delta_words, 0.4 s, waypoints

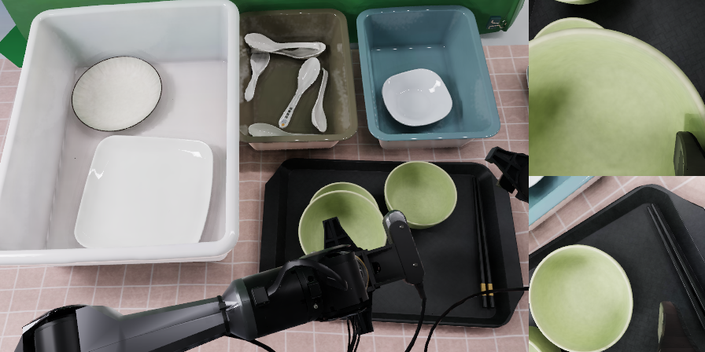R 332 700 308, -1 94 34, 83 20 -52, 27. L 87 695 182, 21 93 29, 26 24 -94, 5. Camera 882, -5 90 43, 100 5 0

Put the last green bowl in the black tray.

R right 0 tipaway 0 open 1 L right 97 down 72 near 23 tipnear 2 cw 12 tipleft 2 close 5
